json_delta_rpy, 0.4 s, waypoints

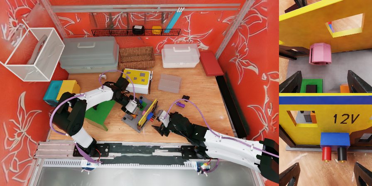R 147 -65 79, 44 71 -55, 85 -53 -1, 69. L 214 38 84, -24 -73 -64, -78 54 -33, 55. Camera -117 12 845, 51 3 -86, 2 -100 -2

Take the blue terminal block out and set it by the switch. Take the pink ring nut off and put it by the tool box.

{"right": {"position": {"x": 7.5, "y": -0.5, "z": 4.3}, "rotation": {"roll": 1.1, "pitch": -1.1, "yaw": -2.5}, "grip": 0.75}, "left": {"position": {"x": 0.2, "y": -0.7, "z": 2.9}, "rotation": {"roll": -0.9, "pitch": -0.4, "yaw": 0.1}, "grip": 0.60}}
